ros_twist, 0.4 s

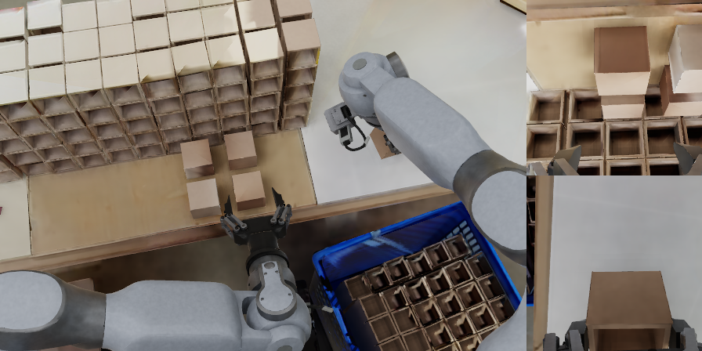R 633 -371 93, 9 -36 -93, 98 19 2, 60. L 543 -60 144, 87 1 -50, -1 100 0, 81. Camera 193 -21 1136, 36 -6 -93, -18 -98 0

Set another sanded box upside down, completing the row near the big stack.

right_twist: {linear: {x: -0.004, y: 0.010, z: 0.013}, angular: {x: 0.12, y: -0.01, z: -0.01}}
right_gripper: {position: 0.044}
left_twist: {linear: {x: -0.001, y: 0.000, z: -0.001}, angular: {x: 0.00, y: 0.01, z: 0.00}}
left_gripper: {position: 0.081}
